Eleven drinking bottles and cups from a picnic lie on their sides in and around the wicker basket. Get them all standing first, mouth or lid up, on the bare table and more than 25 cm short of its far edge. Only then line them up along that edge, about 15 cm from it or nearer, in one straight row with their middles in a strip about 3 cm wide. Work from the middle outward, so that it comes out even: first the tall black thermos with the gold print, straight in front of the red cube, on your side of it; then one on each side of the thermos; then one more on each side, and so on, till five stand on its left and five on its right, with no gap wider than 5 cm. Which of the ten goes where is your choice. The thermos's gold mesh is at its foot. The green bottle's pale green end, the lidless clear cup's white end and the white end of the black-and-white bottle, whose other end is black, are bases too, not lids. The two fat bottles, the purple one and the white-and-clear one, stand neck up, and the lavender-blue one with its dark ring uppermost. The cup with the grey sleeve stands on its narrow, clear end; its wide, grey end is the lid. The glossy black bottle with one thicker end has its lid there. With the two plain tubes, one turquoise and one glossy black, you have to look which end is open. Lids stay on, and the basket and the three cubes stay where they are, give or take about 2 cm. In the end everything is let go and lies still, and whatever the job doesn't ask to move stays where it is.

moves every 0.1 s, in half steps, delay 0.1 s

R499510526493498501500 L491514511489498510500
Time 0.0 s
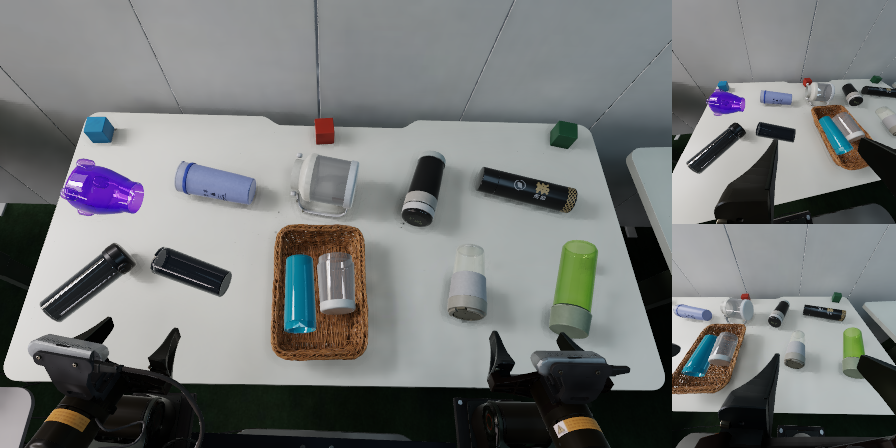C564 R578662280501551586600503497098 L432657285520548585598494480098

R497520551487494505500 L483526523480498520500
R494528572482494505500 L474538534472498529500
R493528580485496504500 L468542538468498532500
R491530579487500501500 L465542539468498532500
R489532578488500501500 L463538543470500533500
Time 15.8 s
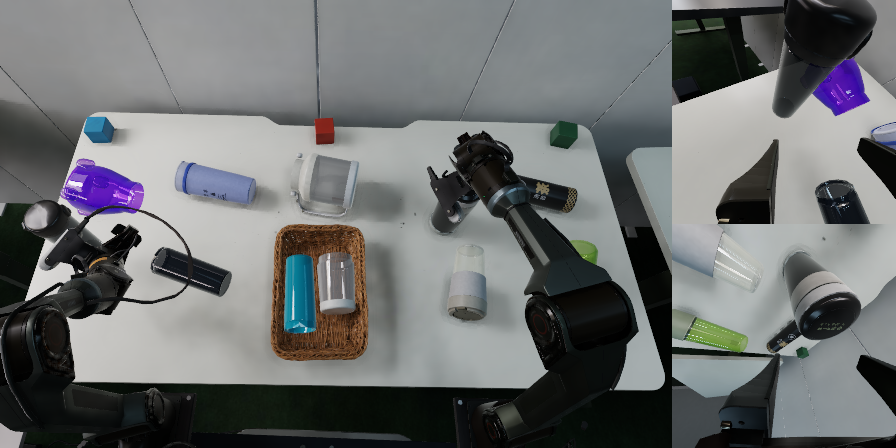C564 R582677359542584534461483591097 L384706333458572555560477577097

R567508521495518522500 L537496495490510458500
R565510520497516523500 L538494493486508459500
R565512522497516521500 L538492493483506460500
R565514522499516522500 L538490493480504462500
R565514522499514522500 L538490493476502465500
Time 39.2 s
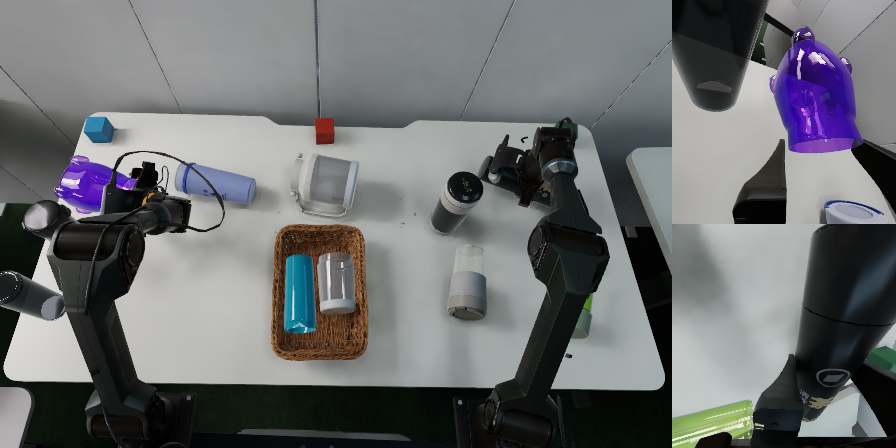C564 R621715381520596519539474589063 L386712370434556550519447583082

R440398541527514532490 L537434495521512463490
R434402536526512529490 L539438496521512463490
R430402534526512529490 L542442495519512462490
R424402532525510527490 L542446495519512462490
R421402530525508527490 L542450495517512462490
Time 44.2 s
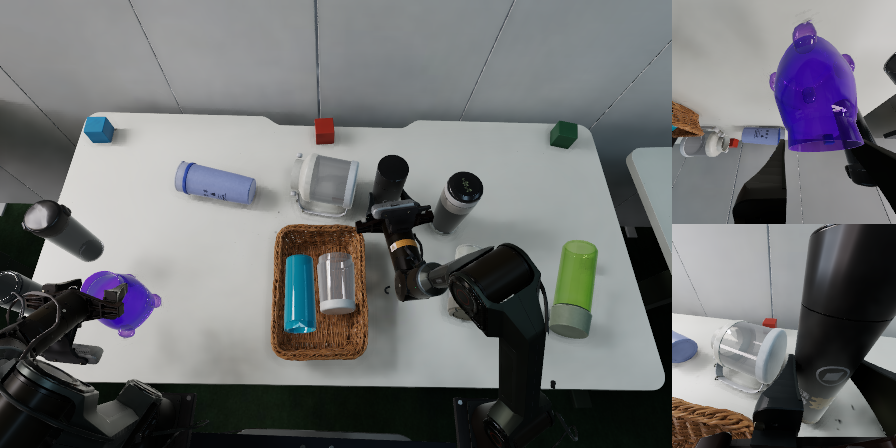C564 R533701366486521597599500514064 L392698311506576565401498512082

R493522497494498499490 L503518497
R494522495494498499490 L502518496
R494522495494498499490 L502518496
R494522495494498499490 L502518496
R494520495492498499490 L503518497
R494520495492498499490 L503518497
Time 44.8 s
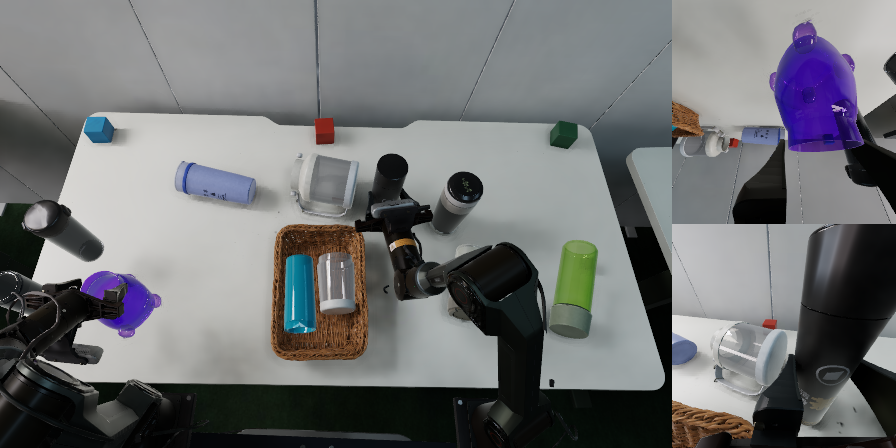C564 R533701366486521597599500514064 L392698311506576565401498512082

R494520493492498499490 L502518496
R497510497496500498525 L501510498498500499516
R501498498500500500525 L500502500502500501516
R502482490500500500521 L499496497502500501514
R504452486 L504484500
R504430480 L507476499505502498500
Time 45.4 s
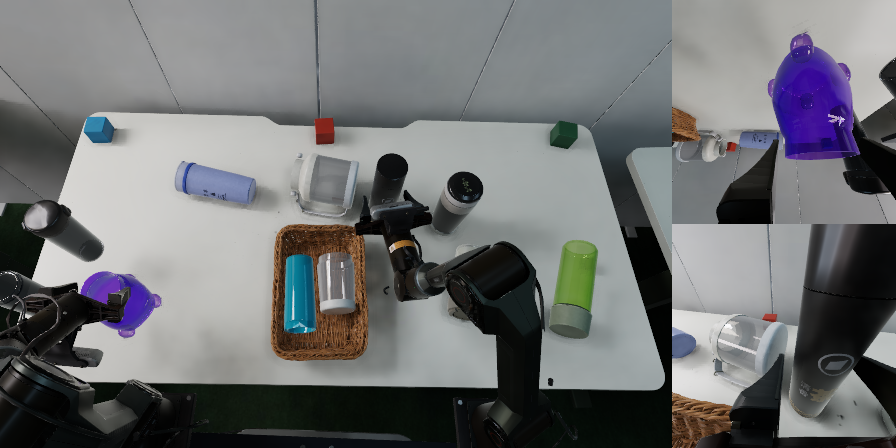C564 R533703365486524596599500515087 L391700310504578563401497510097

R504418476506502501500 L511474496505504498500
R505416469506498496500 L511470494506504496500
R507418464507496490500 L511468494506506496500
R507436455508488477487 L510466493506506496500
R508452447508482467487 L508464492503506497500
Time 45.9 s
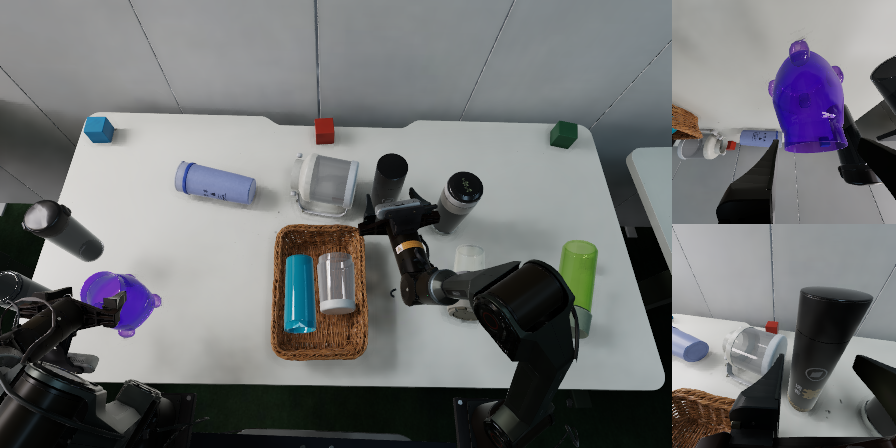C564 R534692360485524596599498516084 L390697307504578563401497510097

R504466443510476458493 L509460491503506497500
R496472441511470457500 L508456486503504497500
R488474444511468457500 L510452483505506498500
R482476448510468458500 L509448480503508497500
R476478454509466460500 L515458496502520501500
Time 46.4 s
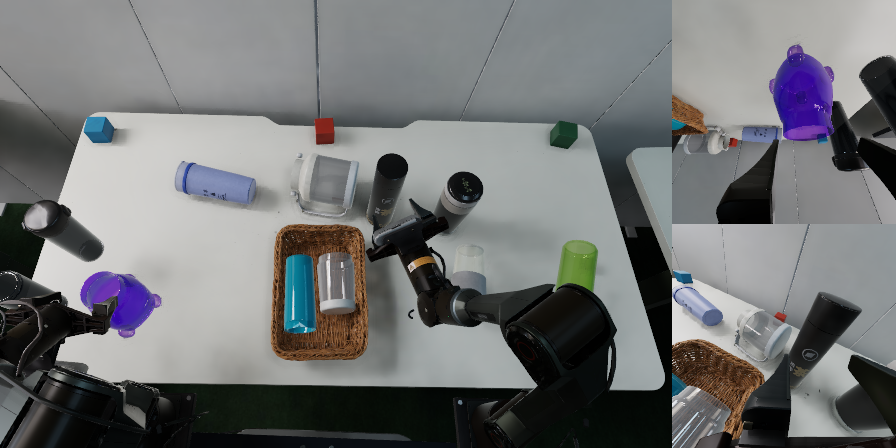C564 R534689348474529592590472533075 L390691303503578563401497510097

R472480459509466460500 L518470513499530506500
R466482463509464460500 L526480531500536509500
R467482466508464462500 L530484542502538510500
R465484467508464462500 L531486549502538510500
R462484468510464463500 L527488553501538512500
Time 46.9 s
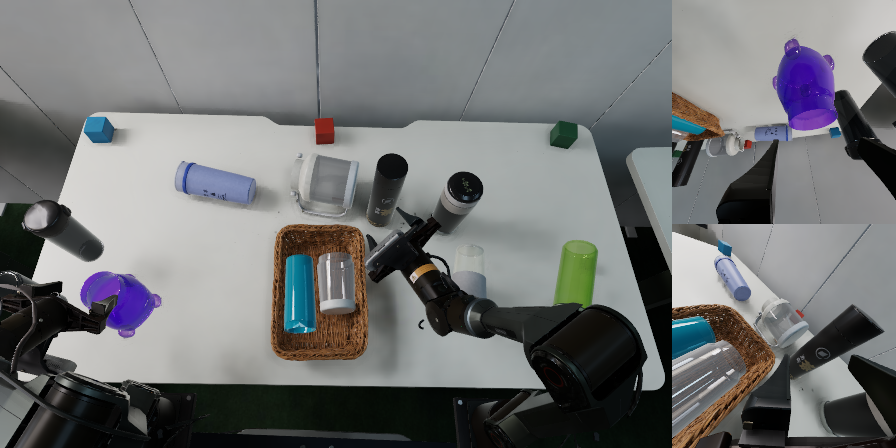C564 R528689341462537585569451553075 L392687305510579561404492527097

R461484469510462463500 L525490557501538512500
R460480471509462465500 L526490560503538512500
R459476475511462465500 L526492560503538512500
R458474477511462465500 L525492562503536512500
R460474478511462465500 L525494562502536514500
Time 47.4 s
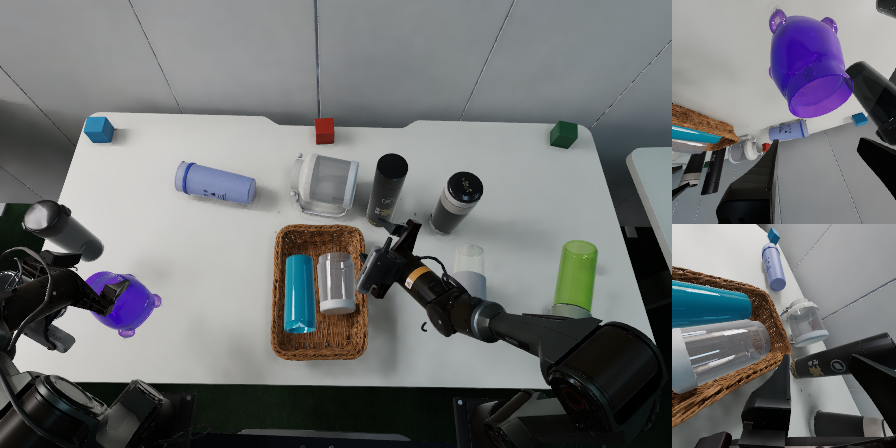C564 R522691334452549573538437567075 L397686316518580558414484549097

R460476478510462467500 L527494562502536514500
R460476478510462467500 L527496562502536514500
R460476478510462467500 L527496562502536514500
R460476478510462467500 L527496562502536514500
R460476478510462467500 L527496562502538514500
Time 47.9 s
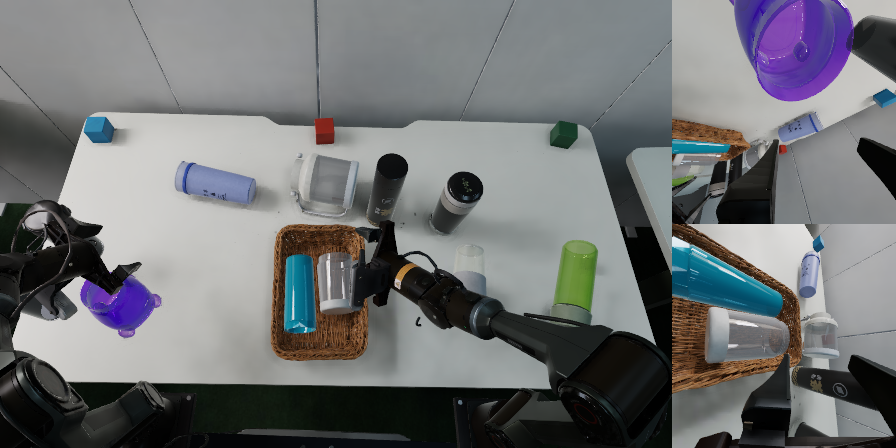C564 R515692328448561560502431572075 L401687327523582553430477567097

R460476478510462467500 L527496562502538514500
R460476478510462467500 L527498562502536514500
R462478477510464467500 L527500562503536512500
R462480477510464467500 L528502561503536512500
R463484475509464465500 L528504561504536511500
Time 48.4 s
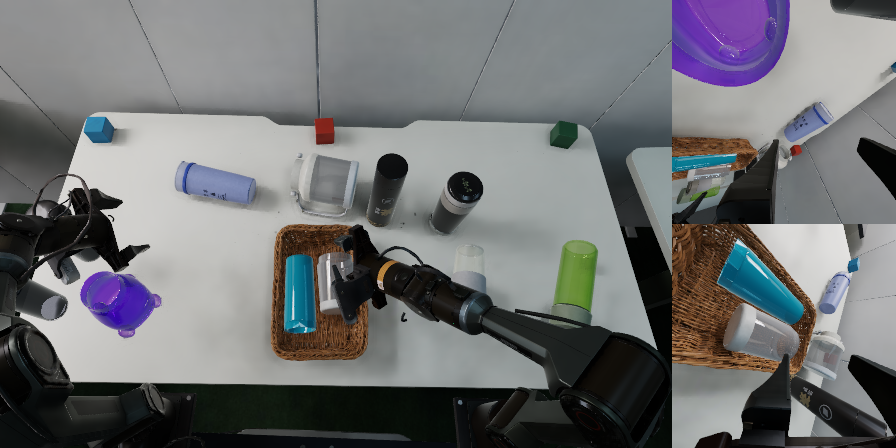C564 R508691323451573548468433567075 L405688339527584547449470581097

R461488474509464465500 L528506561502536510500
R461490474509464465500 L528510561503536508500
R461490474509464465500 L527512558503536508500
R461490474509464465500 L528516554504536506500
R461492474509464465500 L528518554506536505500
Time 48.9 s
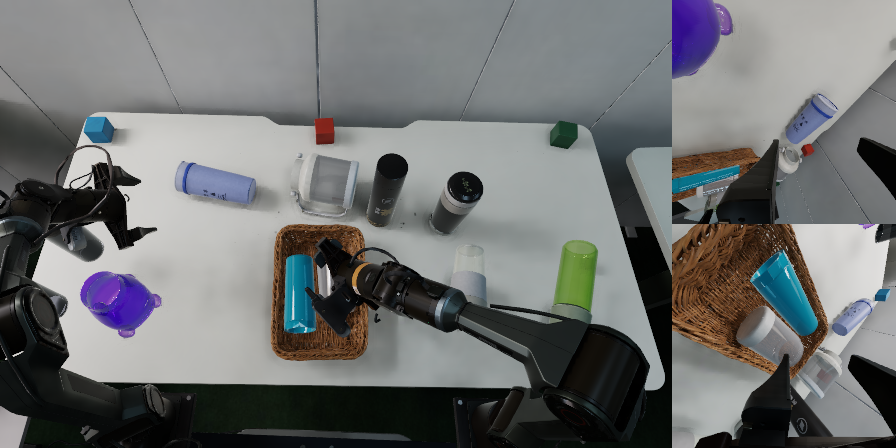C564 R501692317462583540436445554075 L407691352530585543470465589097

R463494475511464465500 L531520553507536503500
R463496475511464465500 L532520551506536501500
R463498475511464465500 L534520552507534499500
R461498474511464465500 L534518552507534499500
R463502475511464465500 L534520552508536497500
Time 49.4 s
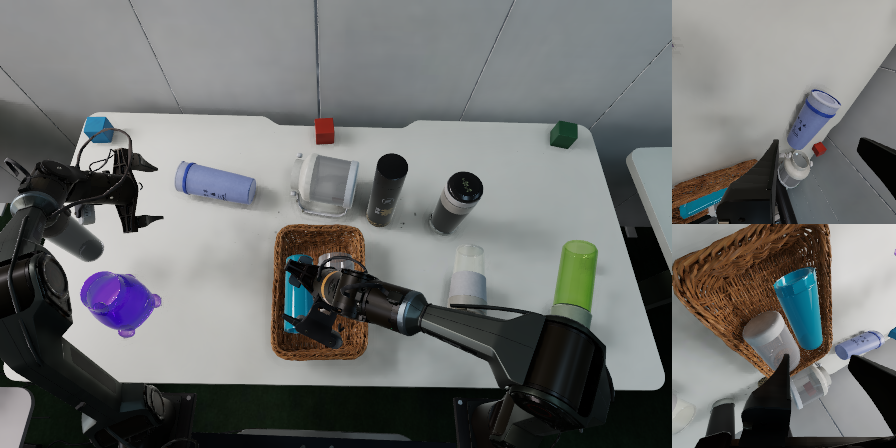C564 R494695311476590536413464534075 L409697363534585540491461592097

R463504475511464465500 L532520551508536497500
R467508476509466469500 L532518547509534495500
R470506478510468474500 L530514540509530495500
R475504482507474479500 L529508533507526494500
R481496489506482487500 L526500520504520495500
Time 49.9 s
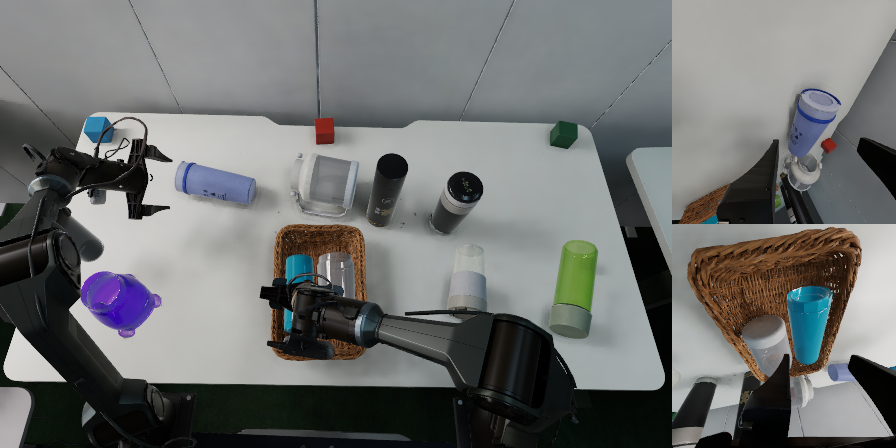C564 R488699306490593536402485512075 L411704372540584537508456590097

R484496493507484490500 L525498518504518495500
R485496493506486492500 L524498515504516495500
R484496493506484492500 L526498516504516495500
R484496491505484494500 L526498516502516495500
R484496491505484494500 L526496516503516493500
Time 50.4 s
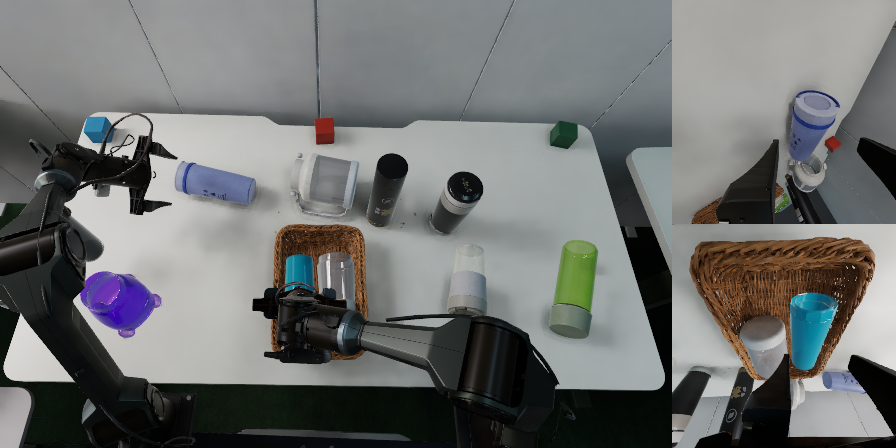C564 R487701305495593537400493504075 L411706376542583536515455588097

R484496493505486494500 L526496516503516493500
R485494495504488495500 L524494511502514495500
R488490497503492497500 L524492506502510495500
R490486498502494501500 L523488503502508495500
R490484498501494503500 L523488502502508495500
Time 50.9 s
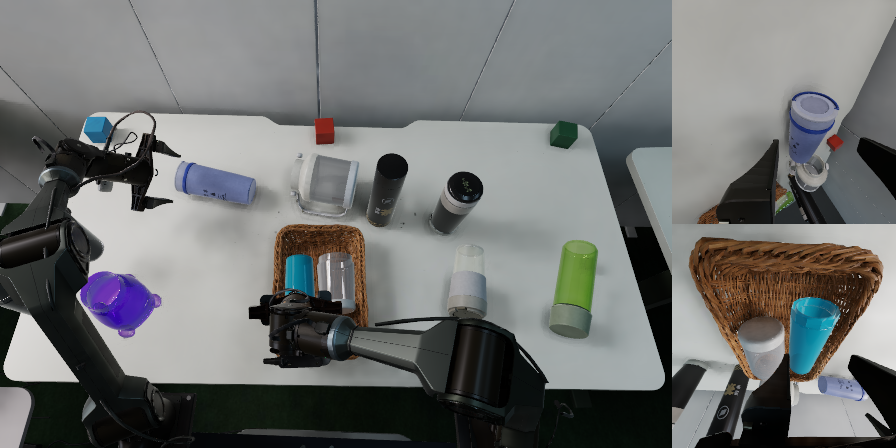C564 R486704304498592538400499497075 L412708378545583534520453586097

R490484498503496503500 L523488502501508494500
R492484499 L523488502501506494500
R492486499 L520490500500504496500
R495488502 L511494500
R497490503 L504494500
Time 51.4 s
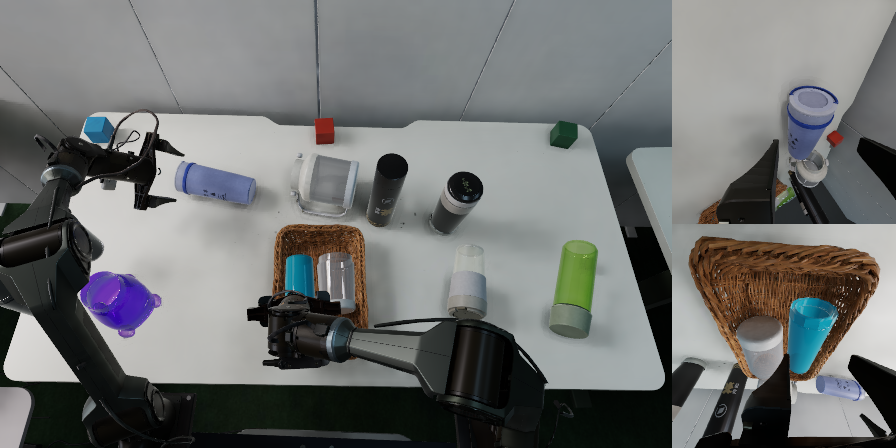C564 R485703303498592539400499496075 L414707378547582533521453586097

R497492501 L500496500
R497496501
hold
hold
hold
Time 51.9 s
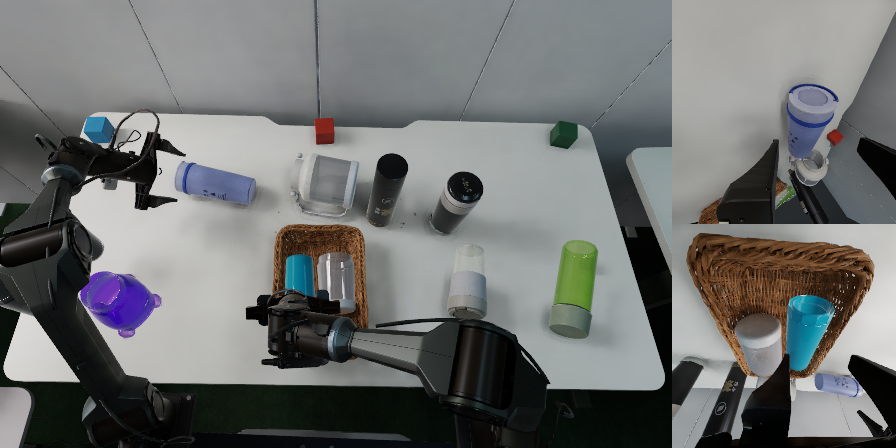C564 R484702303497592539400498496075 L415707378548581533521453586097

hold
R503504499 L503502503
R504506500498500499500 L505508504
R504510500 L508512508
R507512499496500500500 L509516509
R507516499 L509520509
R510518498494500499500 L509524510
R510518498494502499500 L506524511
R512520499494502499500 L506524511
